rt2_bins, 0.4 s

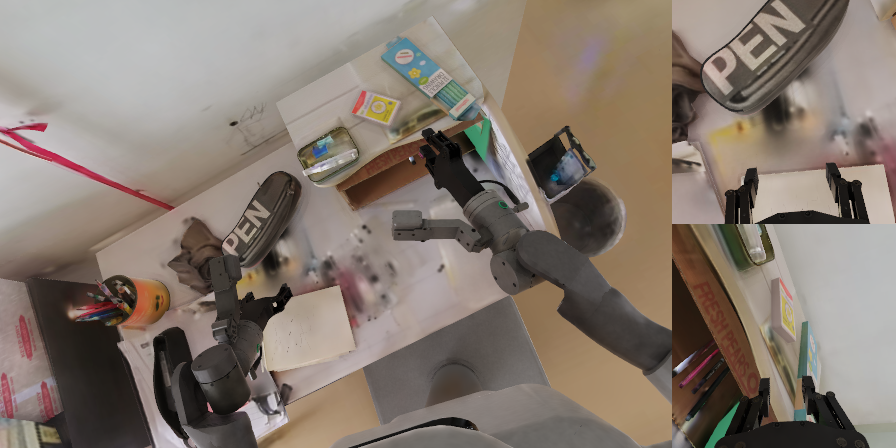R 436 -128 184, 95 19 -24, 29 -28 91, 31. L 320 248 85, 53 -7 -84, -12 -99 1, 65. Camera 156 -52 883, 29 15 -95, -32 -92 -24

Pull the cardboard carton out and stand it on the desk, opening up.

0 120 137 110 106 100 155 172 124 118 120 130 128 131 37
